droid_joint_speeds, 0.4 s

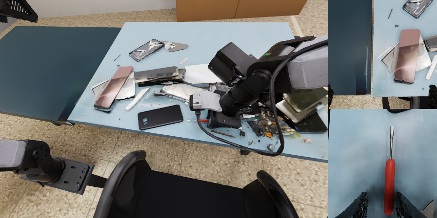R joints 52 118 80 -38 -15 -42, 228 -31 15, -6 34 -94, 99 11 -2, 31. L joints 12 77 99 -83 7 11, 279 438 305, 48 -2 -88, -2 -100 1, 94. Camera 1 17 452, 49 21 -85, 21 -97 -12

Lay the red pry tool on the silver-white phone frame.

[-0.01, -0.04, -0.05, 0.01, -0.01, -0.01, 1.00, 0.00, 0.00, 0.00, 0.00, 0.00, 0.00, 0.00]
